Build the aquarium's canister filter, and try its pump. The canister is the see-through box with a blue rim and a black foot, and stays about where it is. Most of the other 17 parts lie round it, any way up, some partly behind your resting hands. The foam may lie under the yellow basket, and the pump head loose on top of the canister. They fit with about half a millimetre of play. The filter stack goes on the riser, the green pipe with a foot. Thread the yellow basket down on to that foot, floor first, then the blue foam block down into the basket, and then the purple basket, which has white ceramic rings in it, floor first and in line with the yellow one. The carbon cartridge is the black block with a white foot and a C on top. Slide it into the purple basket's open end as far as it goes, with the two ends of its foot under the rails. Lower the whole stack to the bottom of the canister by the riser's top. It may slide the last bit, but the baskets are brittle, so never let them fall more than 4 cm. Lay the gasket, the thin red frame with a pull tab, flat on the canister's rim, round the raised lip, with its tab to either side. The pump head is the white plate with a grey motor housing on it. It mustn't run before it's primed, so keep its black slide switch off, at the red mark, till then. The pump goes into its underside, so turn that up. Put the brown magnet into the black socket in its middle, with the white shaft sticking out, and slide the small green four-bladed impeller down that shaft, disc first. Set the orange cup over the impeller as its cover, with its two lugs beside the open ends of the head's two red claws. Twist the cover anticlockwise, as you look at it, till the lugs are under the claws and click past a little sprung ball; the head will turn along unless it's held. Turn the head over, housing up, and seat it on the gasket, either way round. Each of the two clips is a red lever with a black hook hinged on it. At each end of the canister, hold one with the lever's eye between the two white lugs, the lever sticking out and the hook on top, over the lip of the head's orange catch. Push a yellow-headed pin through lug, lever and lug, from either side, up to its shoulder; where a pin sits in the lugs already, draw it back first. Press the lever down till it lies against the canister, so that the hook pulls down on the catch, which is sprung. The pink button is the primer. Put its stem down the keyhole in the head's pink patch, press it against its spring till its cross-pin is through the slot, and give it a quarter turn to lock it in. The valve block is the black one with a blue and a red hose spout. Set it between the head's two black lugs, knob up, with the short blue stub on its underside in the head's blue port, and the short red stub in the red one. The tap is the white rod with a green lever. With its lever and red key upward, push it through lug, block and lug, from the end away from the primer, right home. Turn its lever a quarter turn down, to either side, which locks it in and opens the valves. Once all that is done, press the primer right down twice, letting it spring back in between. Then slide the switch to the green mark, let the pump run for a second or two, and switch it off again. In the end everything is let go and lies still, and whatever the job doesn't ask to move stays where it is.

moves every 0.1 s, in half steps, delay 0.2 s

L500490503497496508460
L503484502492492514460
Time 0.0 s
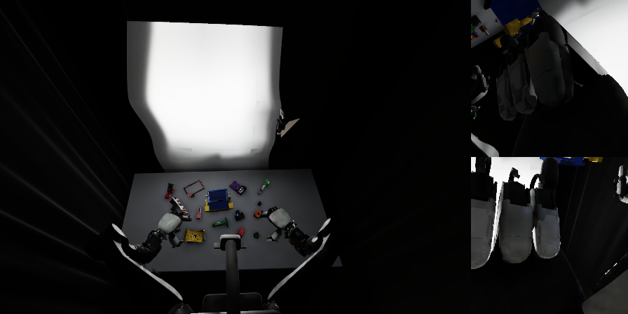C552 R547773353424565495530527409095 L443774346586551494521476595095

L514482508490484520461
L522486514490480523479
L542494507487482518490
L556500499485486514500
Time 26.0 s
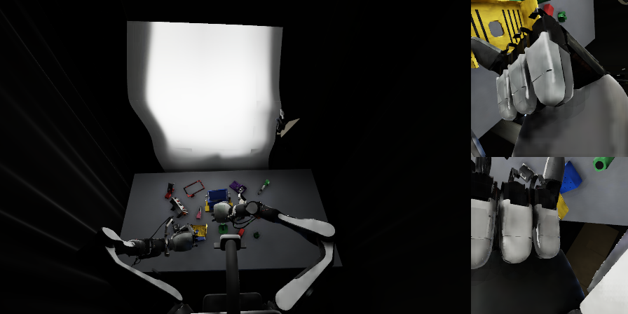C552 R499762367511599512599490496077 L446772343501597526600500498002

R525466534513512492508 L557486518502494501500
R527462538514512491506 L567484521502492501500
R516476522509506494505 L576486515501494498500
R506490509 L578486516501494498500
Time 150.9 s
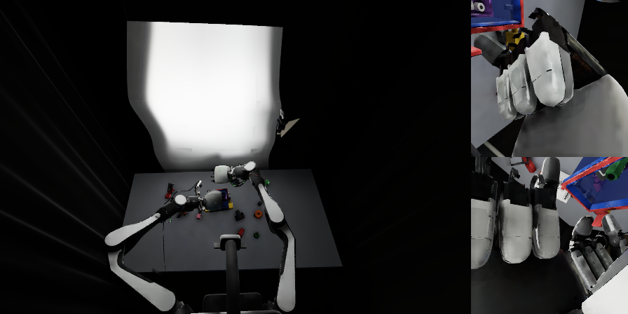C552 R493760411499600493599500485089 L475764381501600498599500516028

L493444502515490496500
L478460499516484495522
L466472499516482495522
L445490493509480494517
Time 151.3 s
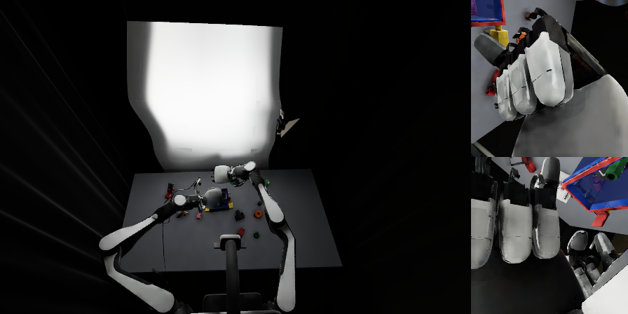C552 R493760411499600493599500485090 L475754381503600506598496520032

L432502491506482495510
L420510490505482494507
L416514489502482491506
L444510491496486492505
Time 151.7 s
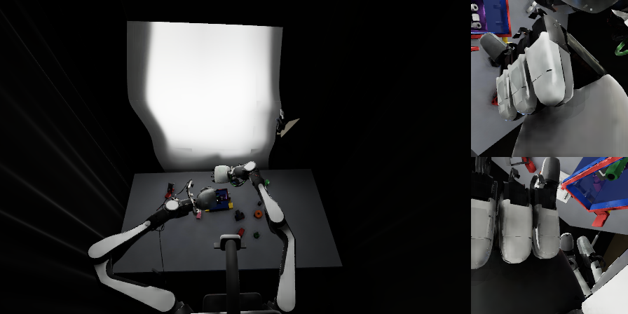C552 R493760411499600493599500485090 L466752381503599515596492527045

L448508493498486493500
L441506498505488494500
L440512492500488493500
L432510496502486494500
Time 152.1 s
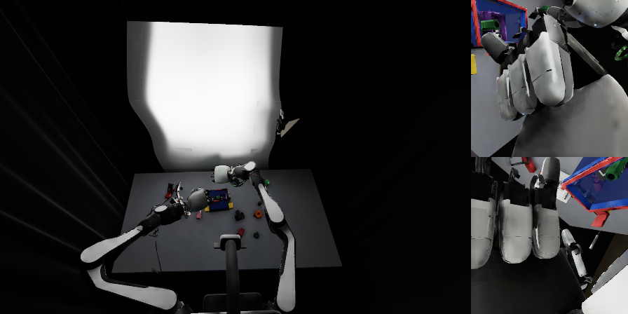C552 R493760411499600493599500485090 L455754380505598519593489534046

L426508499508486493500
L427508497506484492500
L423506499505482494500
L423504502508484493500
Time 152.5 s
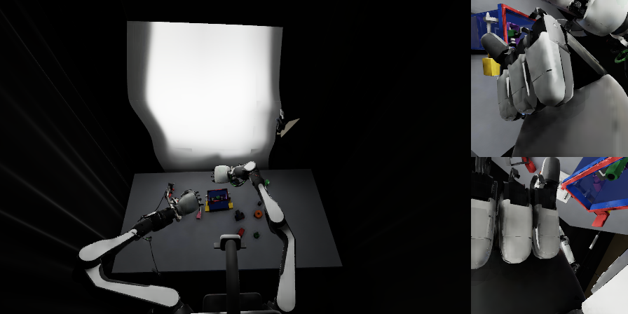C552 R493760411499600493599500485090 L443757379507597523590484540047

L420506502509484494500
L416508504511482496500
L419508504512482494500
L429510504510484493500
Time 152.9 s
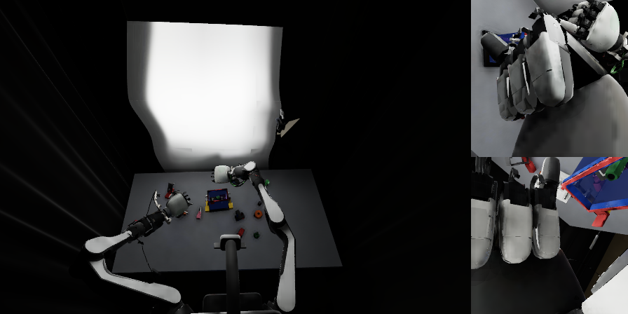C552 R493760411499600493599500485090 L426759379507595530585479549047

L439522501512486494500
L442530501514484495500
L453534499511486496500
L478540499508488496500
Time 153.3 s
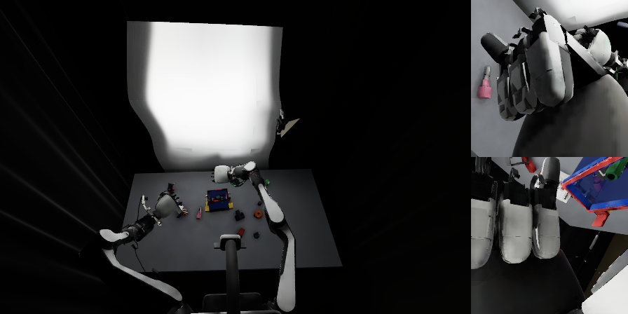C552 R493760411499600493599500485090 L412761379505592540578472555047

L496540499508492496500
L504542495504494495500
L502536497502494497500
L501528498502494497500
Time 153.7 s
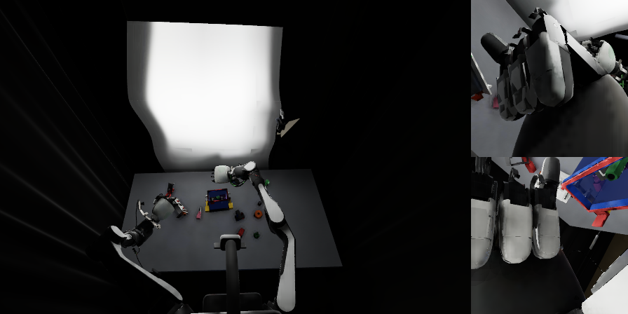C552 R493760411499600493599500485090 L409768379504589545574468558047

L500522500
L501520498502496497500
L500518500
L501518498501496498500
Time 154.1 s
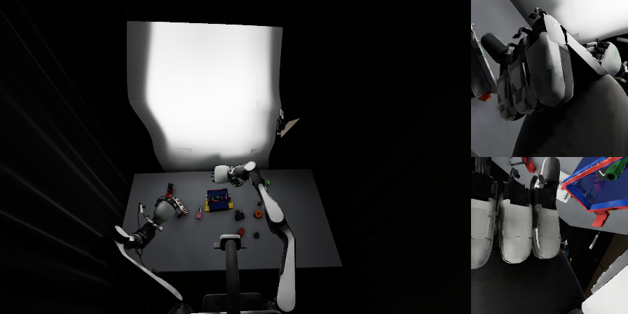C552 R493760411499600493599500485090 L409772379503589546572466560047

L500516500
L500510500
L500504500
hold
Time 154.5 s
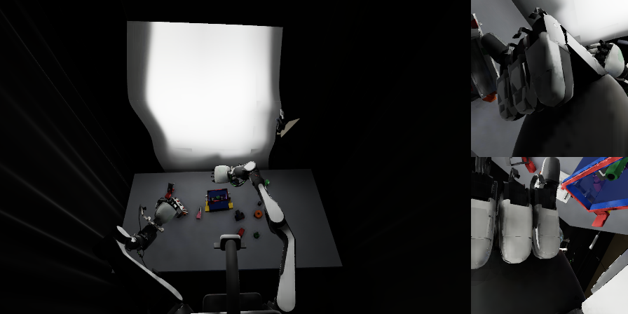C552 R493760411499600493599500485090 L409775379503589546571465561047

hold
L512490501
L526480502
L548494506
L560514510
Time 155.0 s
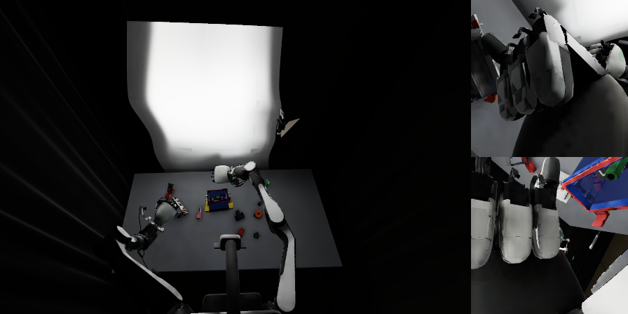C552 R493760411499600493599500485090 L410774379502588547571466561047

L551524506
L540538503
L528538506
L525538507
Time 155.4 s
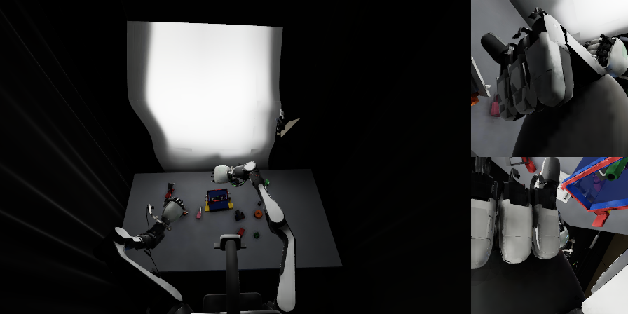C552 R493760411499600493599500485090 L419775381502588548571465561047

L521532506500500500500
L514520505
L508518506
L505516506
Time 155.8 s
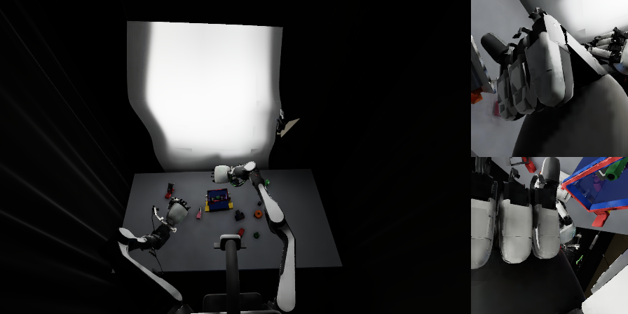C552 R493760411499600493599500485090 L423782382502588547571466561047

L505516506
L506516505
L505516506
L505516506
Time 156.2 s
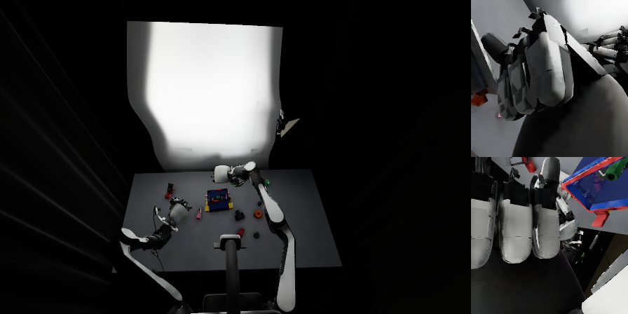C552 R493760411499600493599500485090 L423785383502588547571466561047

L505510504500502500460
L503504502501502498460
L502500501500500500463
L502500501500500500473
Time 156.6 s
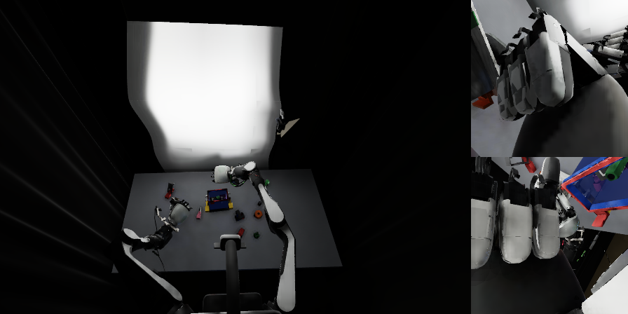C552 R493760411499600493599500485090 L424787383502588547571465561035

L502500501500500500473
L499500502500500500473
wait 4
R491488508500508507500 L501474498
R484474518501514516500 L503448500
R480468520501520518500 L499422502503506500490
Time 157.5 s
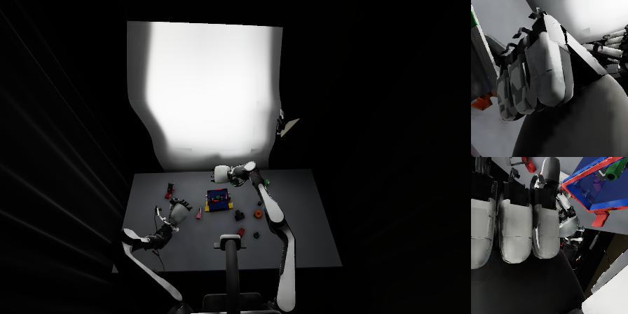C552 R493760412498600493599501484090 L424786383502588547572466561031

R480468520498520519500 L494408505506510499490
R484468518500520517500 L491410506506510502490
R483466520497522520500 L501412498508514503490
R483462520496524522500 L514416488506516502490
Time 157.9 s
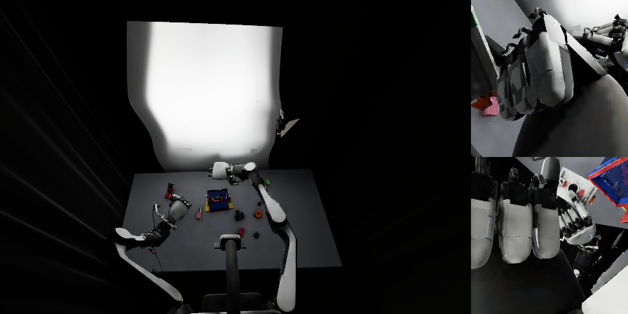C552 R488756414486599493596512473090 L425775383506589546574465558031

R488468516497518518500 L513438490506514502490
R491468516495518516500 L526452482506514502490
R488464516493520520500 L543462470504518501490
R490466517495518516500 L545466471506516499490
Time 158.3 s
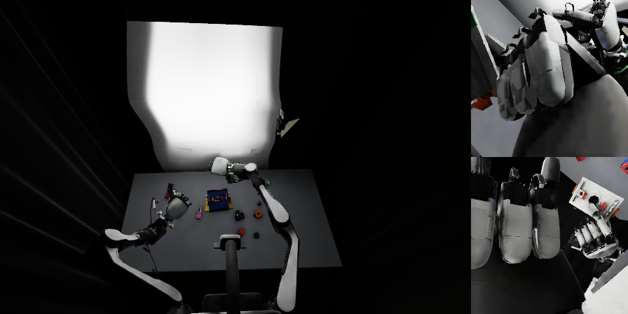C552 R486752417473596492589522460090 L428763381510587547579464550031

R492468514495518516500 L549472469506516499490
R493468512494520518500 L554478465506516499490
R493468512492520517500 L559478462506516499490
R496470512491518516500 L563482460504516498490
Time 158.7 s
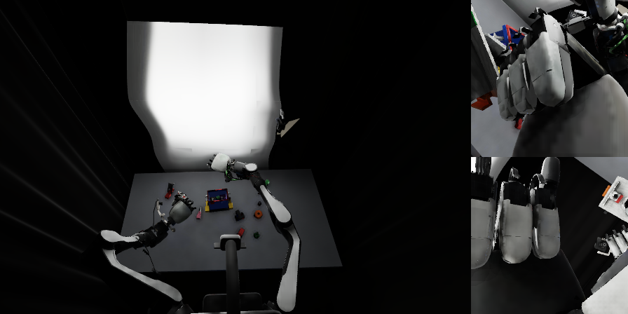C552 R483747419460591492579530446090 L438758374515586548584463539031

R497470510491518516500 L564482458504518498490
R496470509490520517500 L564484458504518498490
R498472509490520517500 L563484460504518498490
R500472507490518517500 L565484461504518498490
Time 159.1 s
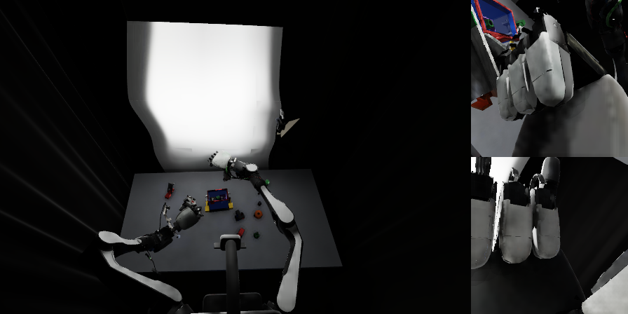C552 R483745421451587490570532436090 L449757367521585548588462530031

R500474507488518516500 L562484462504518498490
R501476506486520515500 L563486460504518498490
R501476506485520516500 L565488457507520498490
R500478503486516515500 L559488462505518496490
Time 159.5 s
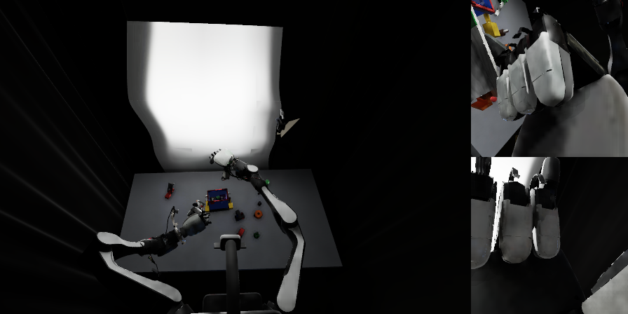C552 R482742421440580490556532423090 L462754359527584547590461517031

R503480502484518515500 L541508473504524498490
R504480501480522517500 L522524484506532499490
R505482496478524519500 L509522494506522499490
R506484495475526519500 L502508501504508501490
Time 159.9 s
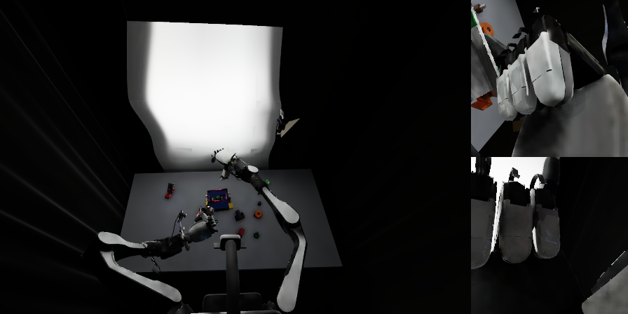C552 R483740421432573488544527415090 L471754353536583544591459504031

R506490489472524517500
R507492488472522517500 L503494500
R508494483471522515500 L500496500
R509494482472522514500 L500496500
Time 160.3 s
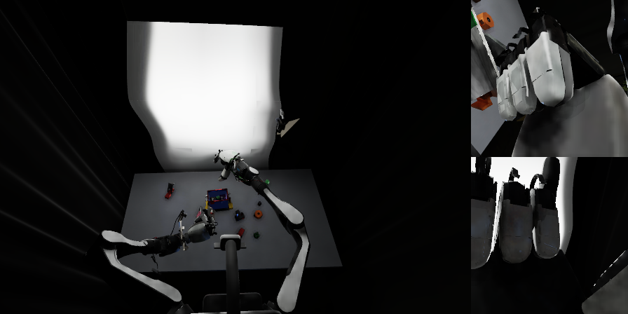C552 R483740419421560488525513404090 L471757353537583543592460498031

R507498478470520513500
R507498475470518513500
R506500469468518513500
R505502466467518510500
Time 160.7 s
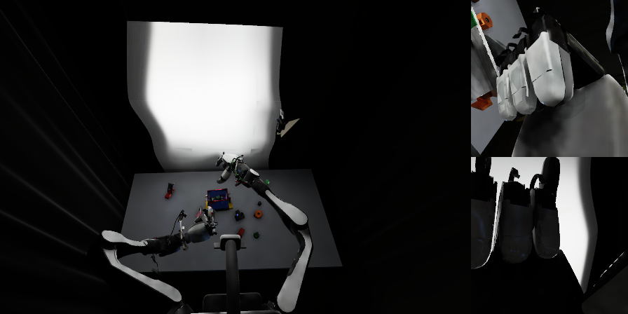C552 R485742414414550487511493401090 L471757353537582543591460497031

R505504464466518509500
R503504460466516509500
R502504454466514509500
R503504452467514507500
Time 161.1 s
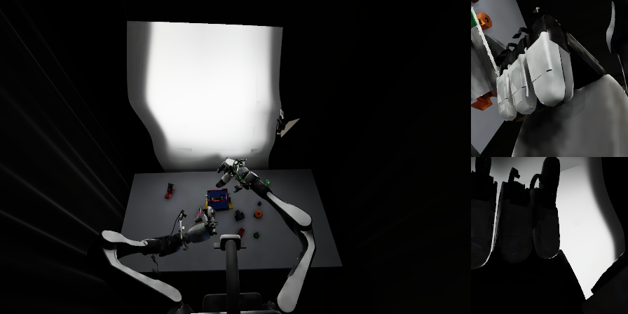C552 R485745408411543487501473404090 L471757353538582543591460497031

R503504447465514506500
R502504444464512505500
R503502440462510504500
R502502438463510502500
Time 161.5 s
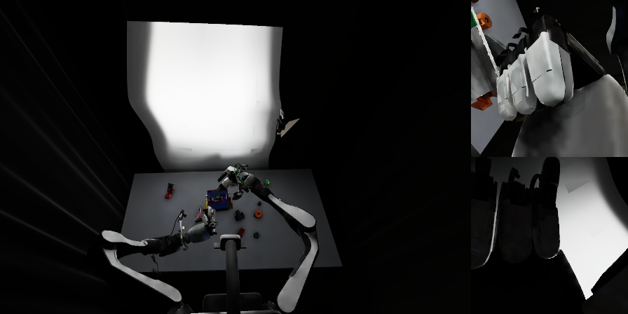C552 R486748396407534486494447416090 L471757353538582543591460497031

R502500434463510502500
R503500430463508502500
R503498427462506501500
R504496425463504499500
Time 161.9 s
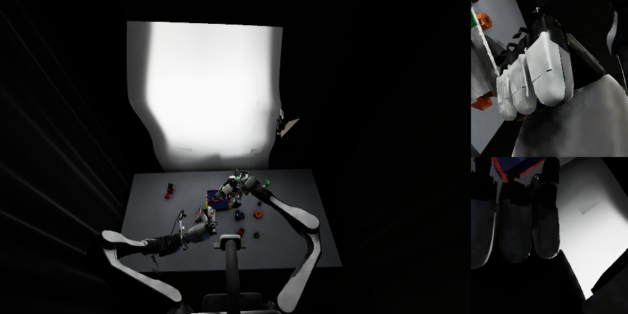C552 R486750385406530484490429431090 L471757353538582543591460497031

R502492454477502500500
R502490454480502500500
R502488441473504499500
R503490450477502497500
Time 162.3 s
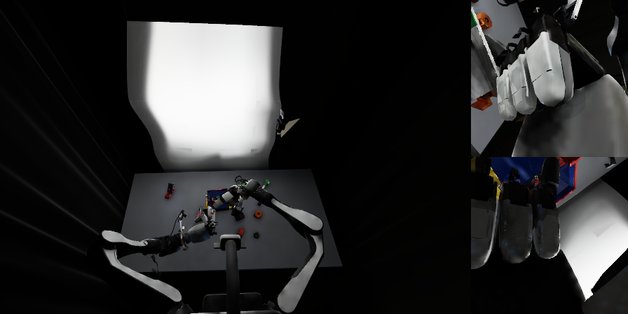C552 R486751372406526480488415448090 L471757353538582543591460497031

R504488448477500497500
R503484440473500499500
R506486449478500499500
R505486446477500497500
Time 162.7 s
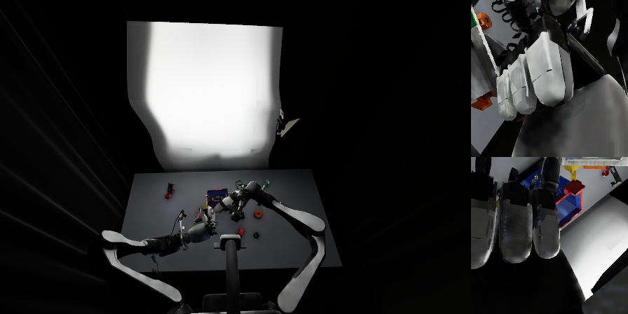C552 R487750360406523477485407467090 L471757353538582543591460497031

R507484445477500497500
R508482443477498497500
R503486470488498499500
R504486478490498500500
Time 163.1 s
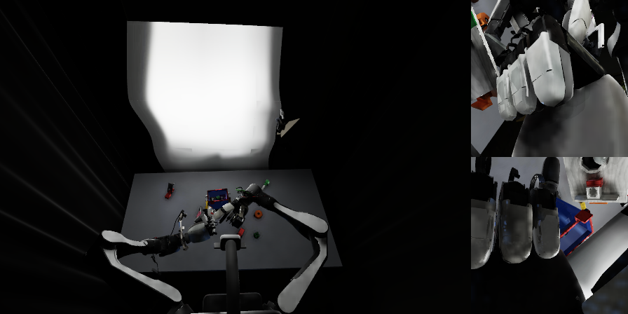C552 R488749350406522473483403481090 L471757353538582543591460497031

R503486477490500500500
R502484474490500500500
R501486478493498500500
R502486484493498500500
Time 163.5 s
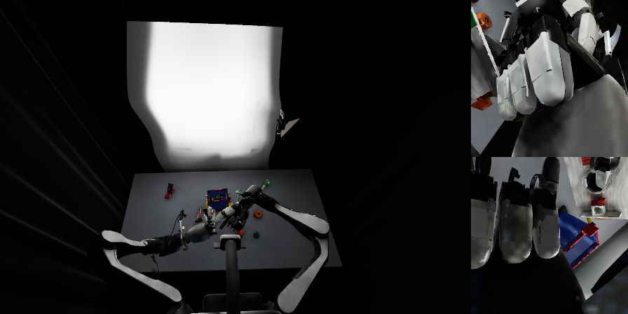C552 R490748344407520470482402490090 L471757353538582543591460497031

R502488487494500501500
R501488488494500501500
R501488488496500499500
R500490487496500499500
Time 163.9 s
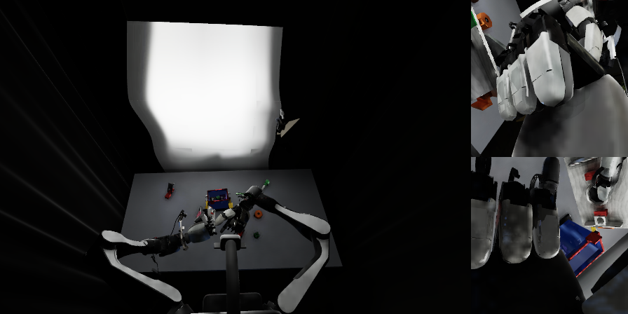C552 R490747341407520469481402494090 L471757353538582543591460497031

R499490492
R500490497
R499492502
R499492502
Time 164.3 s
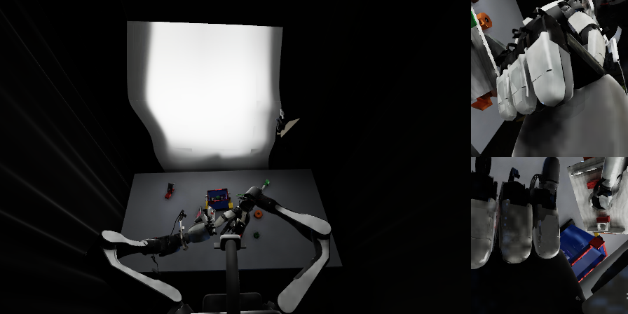C552 R490747339407520468480402497090 L471757353538582543591460497031

R498492503
R498492503
R498494503
hold
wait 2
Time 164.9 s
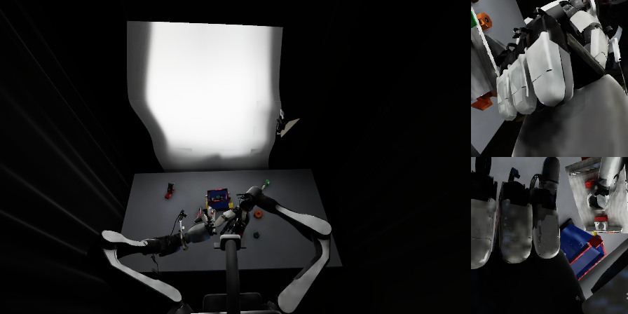C552 R490746339407519468481402497090 L471757353538582543591460497031

hold
R496490509502500494500
R490482520504500488500
R481492545506498485500
R471508561506496485500
R472516559505498486500
